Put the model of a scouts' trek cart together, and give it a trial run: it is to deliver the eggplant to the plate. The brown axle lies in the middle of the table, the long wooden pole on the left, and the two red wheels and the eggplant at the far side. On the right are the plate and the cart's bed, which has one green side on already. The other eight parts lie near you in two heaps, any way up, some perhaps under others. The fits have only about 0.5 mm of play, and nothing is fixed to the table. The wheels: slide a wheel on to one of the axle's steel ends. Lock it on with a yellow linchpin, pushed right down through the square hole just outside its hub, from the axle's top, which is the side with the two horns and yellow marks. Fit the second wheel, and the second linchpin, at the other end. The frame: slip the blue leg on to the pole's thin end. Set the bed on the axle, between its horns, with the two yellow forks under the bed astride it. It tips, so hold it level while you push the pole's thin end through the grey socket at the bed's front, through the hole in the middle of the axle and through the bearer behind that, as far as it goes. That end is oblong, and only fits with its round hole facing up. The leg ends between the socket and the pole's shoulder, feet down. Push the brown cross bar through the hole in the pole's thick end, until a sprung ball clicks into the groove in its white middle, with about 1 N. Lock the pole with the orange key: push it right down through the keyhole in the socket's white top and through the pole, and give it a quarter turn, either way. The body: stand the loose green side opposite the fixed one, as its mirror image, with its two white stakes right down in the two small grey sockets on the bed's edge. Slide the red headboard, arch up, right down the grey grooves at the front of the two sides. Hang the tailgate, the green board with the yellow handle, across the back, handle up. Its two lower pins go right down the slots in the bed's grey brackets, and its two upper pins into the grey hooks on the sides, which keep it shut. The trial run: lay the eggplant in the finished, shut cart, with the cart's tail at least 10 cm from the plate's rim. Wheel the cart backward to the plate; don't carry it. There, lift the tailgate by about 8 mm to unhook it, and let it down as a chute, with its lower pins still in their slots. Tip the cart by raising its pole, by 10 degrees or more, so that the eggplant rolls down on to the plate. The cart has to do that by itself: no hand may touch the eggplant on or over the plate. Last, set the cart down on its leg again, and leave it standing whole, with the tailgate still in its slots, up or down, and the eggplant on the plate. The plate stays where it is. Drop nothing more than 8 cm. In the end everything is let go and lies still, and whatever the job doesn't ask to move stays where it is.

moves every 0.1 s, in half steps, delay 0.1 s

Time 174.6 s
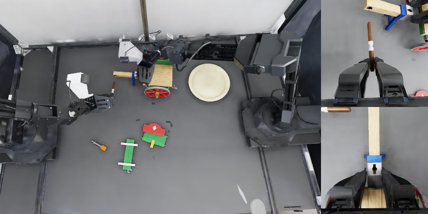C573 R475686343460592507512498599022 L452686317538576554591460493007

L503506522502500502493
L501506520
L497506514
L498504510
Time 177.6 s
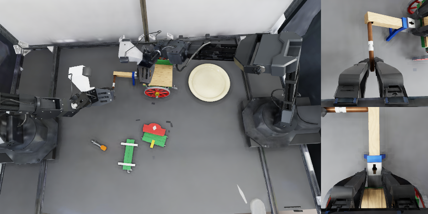C573 R475686343460592507512498599022 L453687324537575554591460493007

L503498518
L503498518
L501498518
L503500518
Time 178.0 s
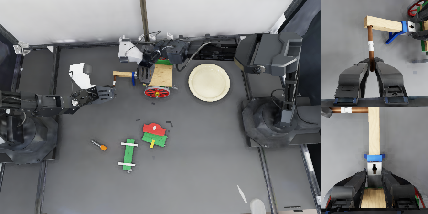C573 R475686343460592507512498599022 L453687326538575554591459493007

L501498516
L501500516
L501500518
L503498518
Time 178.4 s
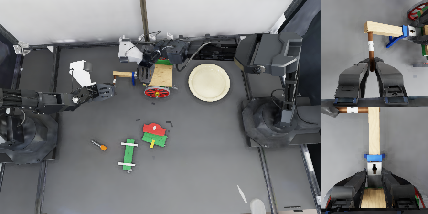C573 R475686343460592507512498599022 L453687329538575554591459493007

L503498516
L503498518
L501498516
L503498516
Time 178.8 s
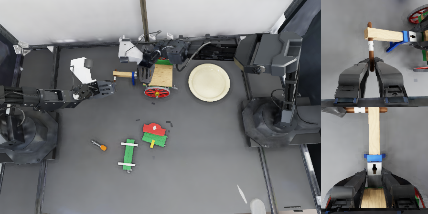C573 R475686343460592507512498599022 L453687331538575554591459493007

L503498518
L503500516
L501498516
L501498518
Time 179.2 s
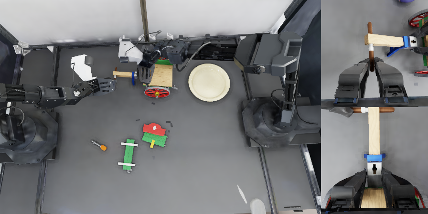C573 R475686343460592507512498599022 L454687334538575554591459493007

L503498516
L503498512
L502498506
L502498504
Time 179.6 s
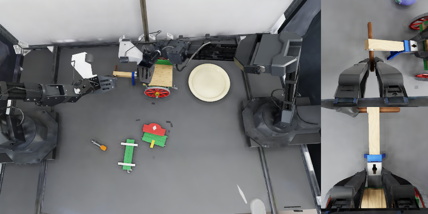C573 R475686343460592507512498599022 L454687336538575554591459493007

hold
L502496502
hold
hold
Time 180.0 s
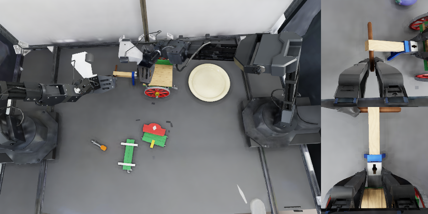C573 R475686343460592507512498599022 L454687336538575554591460493007

hold
hold
L502498500502500500521
L502500500502500502521
L500498500500500500516
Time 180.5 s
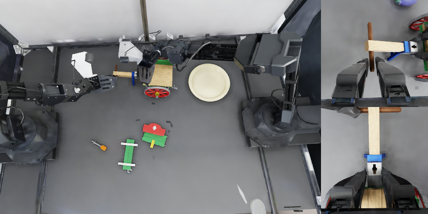C573 R475686343460592507512498599022 L454687336537575555591460493018

L500500498
L500502496
hold
hold
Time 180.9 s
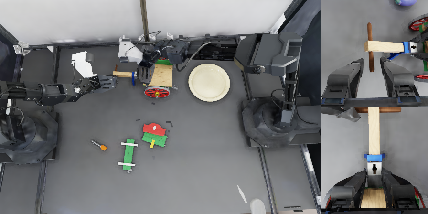C573 R475686343460592507512498599022 L454687336537575555591460493027

R500506500500500492490
R500512500501500484490
R496510498501500486490
R494506498500498492490
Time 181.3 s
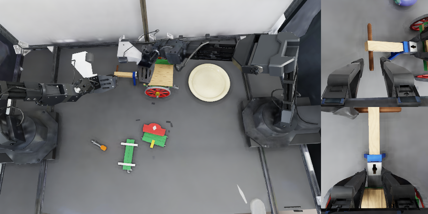C573 R476687344466594507512497599022 L454687336537575555591460493027

R492500498
R494500500
R496502500
R496502500
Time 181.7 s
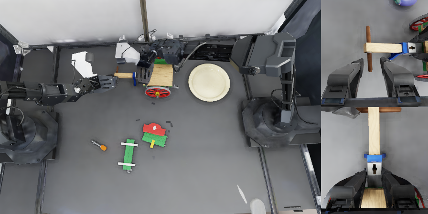C573 R475688343468594507512497599022 L454687336537575555591460493027

R496502500
hold
hold
hold
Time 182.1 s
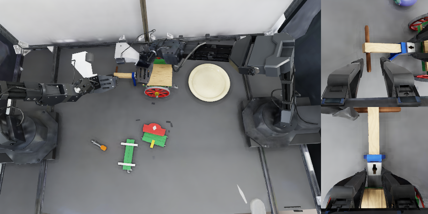C573 R475688344468594507512497599022 L454687336537575555591460493027

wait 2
R500502498500500500514
R500500498500500500512
R500500500500500500510
hold
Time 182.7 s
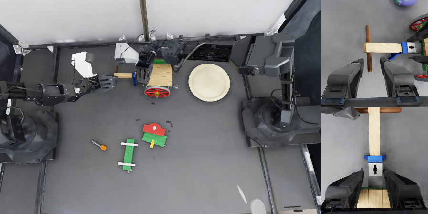C573 R475688343468594507512497599032 L454687336537575555591460493027

hold
hold
R504472502 L491476470500504500500
R508444502502500504500 L479452441500506500500
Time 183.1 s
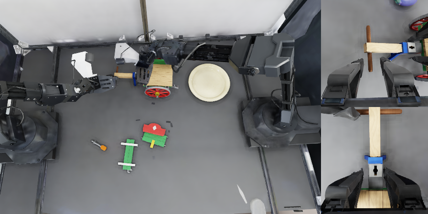C573 R475688343468595507511497599032 L453686336537575554591460493027

R512436505502502502500 L481460431498522498510
R512438505 L487484433496534496510
R510462504 L490504446496540496506
R504476504 L494510448496544498500
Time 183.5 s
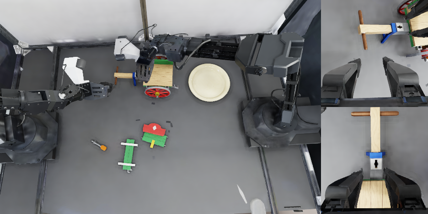C573 R476680343468595507512497599032 L451680323549574546587457476036

R502486504 L492514450496544502500
R502486506 L492514450494544504500
R502486508 L492514448494544506500
R504488506 L492514448494544506500
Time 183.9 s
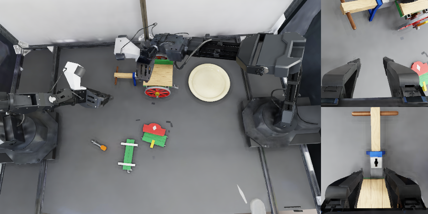C573 R476679343468595507512497599032 L450681315558575531579456457036

R502490506 L492516448494544510500
R502494504 L490516450491544512500
R502498502 L494510454493542514500
R502500504 L500504458495542514500
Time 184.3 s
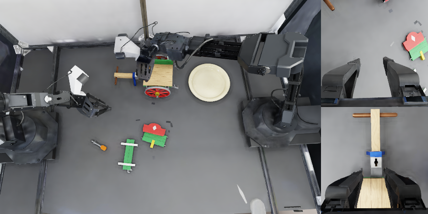C573 R476678343467594507512496599032 L448683304560579509565458437036

L502506460497544516500
L502510462495542518500
L500512464497540520500
L500510464497538522500
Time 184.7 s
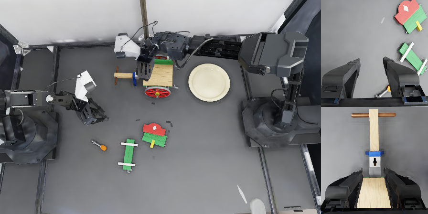C573 R477678343467594507512496599032 L447684297552585492550462422036

L500508462499540522500
L500508462501542522500
L502508464503540522500
L501506466503540522500
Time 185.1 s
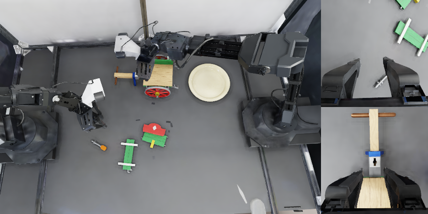C573 R476678343467594508512496599032 L446685292539591483537468413036

L501506466505540522500
L501506468505538522500
L503506468507538522500
L501506470509538522500
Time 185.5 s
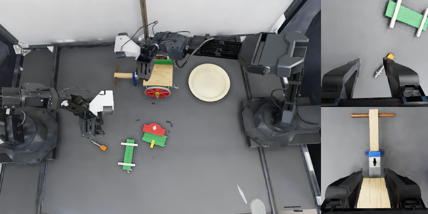C573 R476678343467594508512496599032 L445686286521595479518475405036

L501506470511538523500
L501506472511538523500
L501504472513538523500
L503504474513536521500
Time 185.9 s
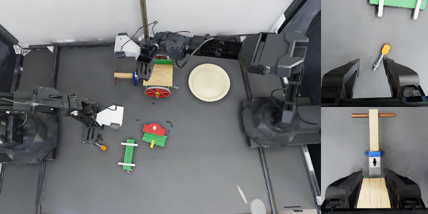C573 R476678343467594508512496599032 L445687281503598483497483402036

L505504472515536521500
L505504474517536521500
L505502472519536519500
L505502474519536519500
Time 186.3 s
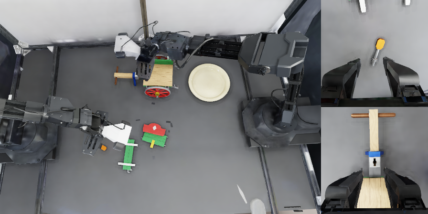C573 R476678343467594508512496599032 L444688277487599494476491403036

L503504474521534519500
L503504474521532517500
L503502482514520511500
L504508490508512506500
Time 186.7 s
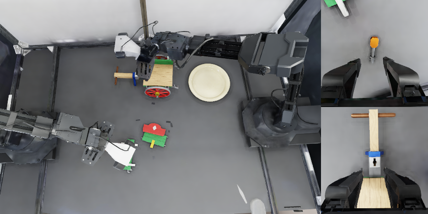C573 R476678343467594508512496599032 L444688272477597510457499410036

L504514498506504504500
L502516496506504504500
L504516492504504502500
L502516492504506502500
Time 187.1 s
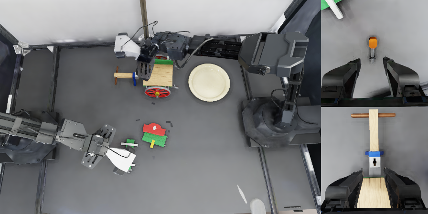C573 R476678343467594508512496599032 L444690272475596515452501412036

L502516494
L502510496
L502506496
L502504498
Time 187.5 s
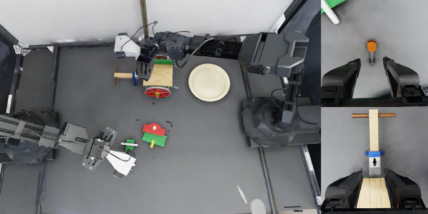C573 R476678343467594508512496599032 L444692271475595517450502414036

L502504498
hold
L502502496
hold
hold
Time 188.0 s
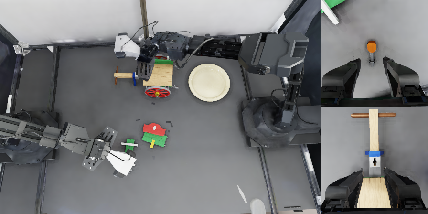C573 R476678343467594508512496599032 L444692271474595517450502413036

hold
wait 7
L498506502500502502500
L498512502
L498512500
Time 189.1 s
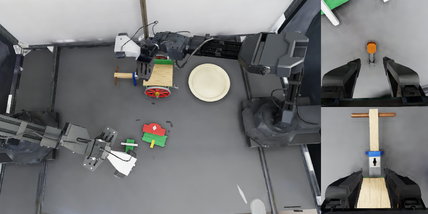C573 R477678343467594508512496599032 L444693271474595517450502413036

L498514502
L496518502
L492518502
L490520504
